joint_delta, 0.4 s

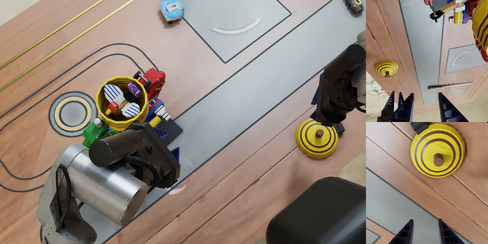R joints -74 -112 53 -134 -107 76 95, 276 -302 149, 11 -2 -99, -66 74 -9, 29. L joints -91 60 -35 -101 107 88 -66, 378 22 297, 16 -50 -85, 98 -2 19, 30. Camera 142 183 1201, 26 -21 -94, -63 -78 0

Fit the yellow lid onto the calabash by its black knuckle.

R531515532475540493583501 L500500499500501500500501
